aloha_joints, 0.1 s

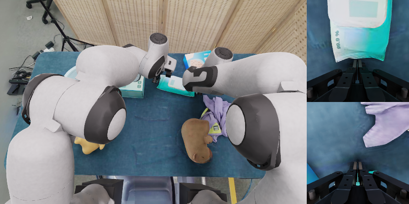R joints 4 30 -2 -123 9 154 52, 565 -232 22, 1 5 -100, -98 22 0, 1. L joints -15 44 -8 -97 8 142 31, 623 -6 20, 1 -1 -100, -97 24 -1, 1. Camera 155 -3 853, 37 1 -93, 5 -100 0
[-0.265, 0.775, -0.132, -1.695, 0.144, 2.472, 0.549, 0.02, 0.067, 0.529, -0.033, -2.151, 0.149, 2.685, 0.907, 0.02]

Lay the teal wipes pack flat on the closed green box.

[-0.287, 0.786, -0.149, -1.676, 0.132, 2.457, 0.528, 0.00, 0.103, 0.551, -0.032, -2.118, 0.146, 2.679, 0.954, 0.00]
